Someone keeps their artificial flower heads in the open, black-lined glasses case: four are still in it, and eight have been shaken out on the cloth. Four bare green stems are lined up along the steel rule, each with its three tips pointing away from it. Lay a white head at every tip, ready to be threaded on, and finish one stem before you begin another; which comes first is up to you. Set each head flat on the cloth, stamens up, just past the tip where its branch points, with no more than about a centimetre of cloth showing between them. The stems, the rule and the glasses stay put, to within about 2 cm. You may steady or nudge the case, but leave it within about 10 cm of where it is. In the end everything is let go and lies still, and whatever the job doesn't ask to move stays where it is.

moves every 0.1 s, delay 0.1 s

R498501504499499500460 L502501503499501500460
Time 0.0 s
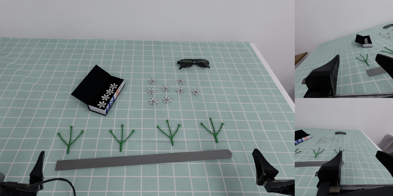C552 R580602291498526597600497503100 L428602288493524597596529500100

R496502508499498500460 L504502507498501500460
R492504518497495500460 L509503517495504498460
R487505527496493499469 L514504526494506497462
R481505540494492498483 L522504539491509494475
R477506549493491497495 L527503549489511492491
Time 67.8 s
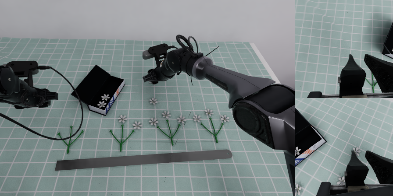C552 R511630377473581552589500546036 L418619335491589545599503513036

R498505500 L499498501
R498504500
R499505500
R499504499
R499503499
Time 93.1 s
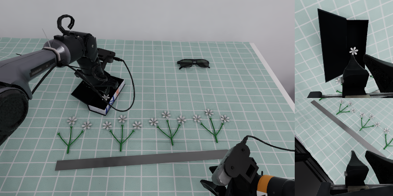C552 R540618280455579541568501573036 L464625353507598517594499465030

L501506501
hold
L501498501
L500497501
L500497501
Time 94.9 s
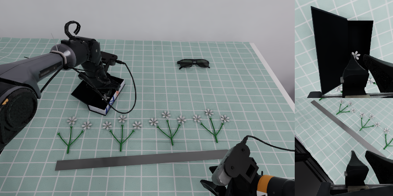C552 R540618280455579541568501573036 L464631355507598518594500465030

L500520497
L500512497
L500509497
L499507497
L499507497
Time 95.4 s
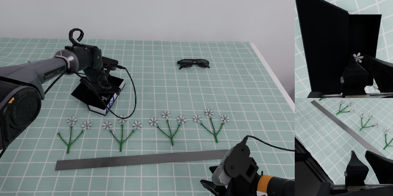C552 R540618280455579541568501573036 L465635355507598518594500465030

L499507497
L499507497
L499506497
L500503498
hold
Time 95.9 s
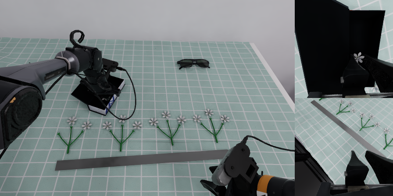C552 R540618280455579541568501573036 L464637354507598517594500465030

hold
hold
L500500499500500500485
L500499499500500500484
L501493499500500500492
L500487499500500500494
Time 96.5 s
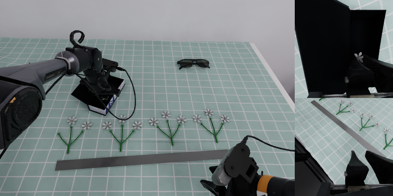C552 R540618280455579541568501573036 L464637354506598517594500465022

L500468499500500500494
L500449500500500500493
L493442494501497499490
L486444488501493499504
L468463473500482500500
L453481460499473501490
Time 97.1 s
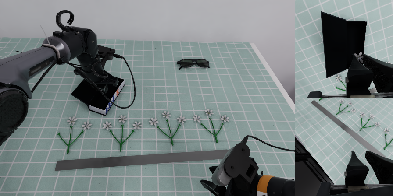C552 R540618280455579541568501573036 L463620351506598517595499468022

L441501451499464501490
L438512451501459501504
L440517454502458500500
L442520456503459500490
L450520465504466500490
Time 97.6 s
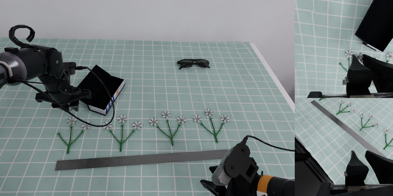C552 R540618280455579541568501573036 L441624330496599514598501519022

L458520472504473500504
L474516486504484500500
L485513496503492500500
L493505502503497500490
L496501503
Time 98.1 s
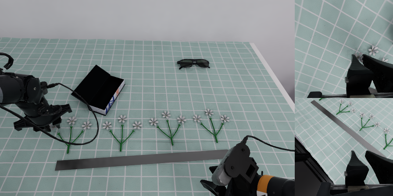C552 R540618280455579541568501573036 L428632320492599515589500546022

L496500501501499501504
L496500501
L496500501500499500490
L497500501
L498500500500500500504
